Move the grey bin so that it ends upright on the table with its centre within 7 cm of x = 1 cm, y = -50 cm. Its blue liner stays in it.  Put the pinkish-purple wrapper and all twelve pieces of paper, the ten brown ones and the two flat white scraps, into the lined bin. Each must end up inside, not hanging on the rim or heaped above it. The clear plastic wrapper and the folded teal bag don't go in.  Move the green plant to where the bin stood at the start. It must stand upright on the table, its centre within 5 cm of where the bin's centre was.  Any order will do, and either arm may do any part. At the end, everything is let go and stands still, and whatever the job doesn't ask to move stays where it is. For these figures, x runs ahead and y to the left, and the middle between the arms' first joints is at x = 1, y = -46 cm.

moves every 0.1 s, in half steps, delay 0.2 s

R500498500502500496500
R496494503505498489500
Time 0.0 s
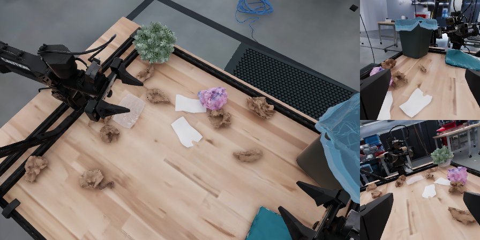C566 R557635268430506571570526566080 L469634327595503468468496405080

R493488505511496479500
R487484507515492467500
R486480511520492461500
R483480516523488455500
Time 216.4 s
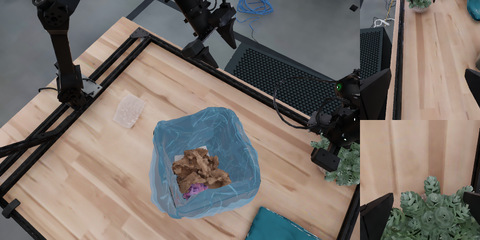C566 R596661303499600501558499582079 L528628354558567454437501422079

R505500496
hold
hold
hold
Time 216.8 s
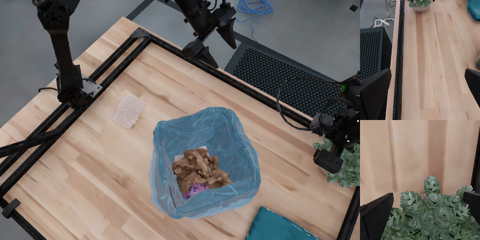C566 R597661302499600501558499582079 L528628354558567454437501422079

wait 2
R496490503
R492480507
R488472510
R487472507
R489474508
R488474510
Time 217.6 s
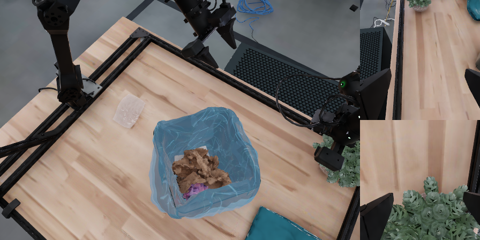C566 R596657303500600501557499582079 L528628354558567454437501422079

R488474510
R490478506
R495478504
R496474503
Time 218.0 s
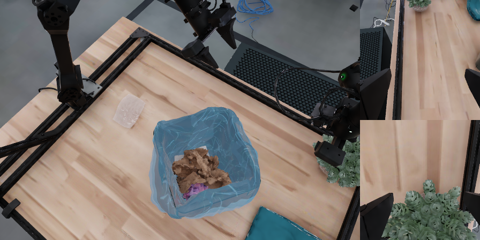C566 R593651304500600501557499582079 L528628354558567454437501422079

R497470501
R497470501
R498468504
R498468504
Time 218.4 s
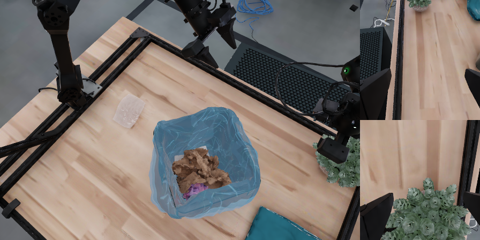C566 R593646305500600501558499582079 L528628354558567454437501422079

R497470501
R497474501
R499486502
R499496502
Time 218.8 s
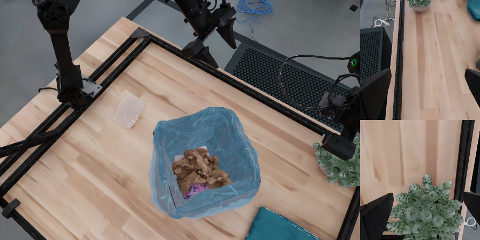C566 R593640305500600501558499582079 L528628354558567454437501422079

hold
hold
hold
hold
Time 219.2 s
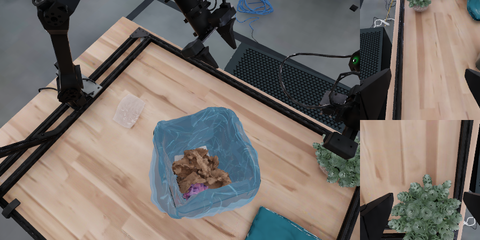C566 R592639305500600501558499582079 L528628354558567454437501422079

hold
hold
hold
hold
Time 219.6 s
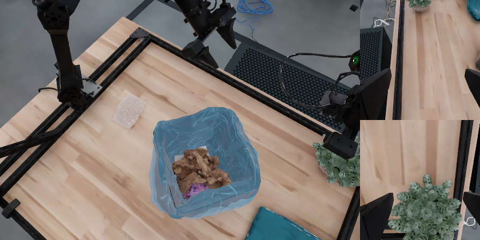C566 R592639305500600501558499582079 L528628354558567454437501422079

hold
hold
hold
hold
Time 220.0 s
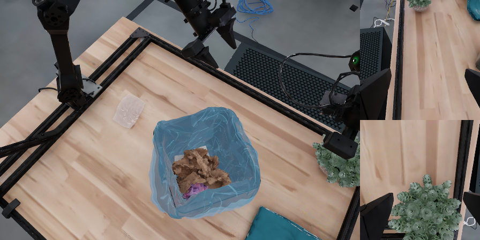C566 R592639305500600501558499582079 L528628354558567454437501422079

hold
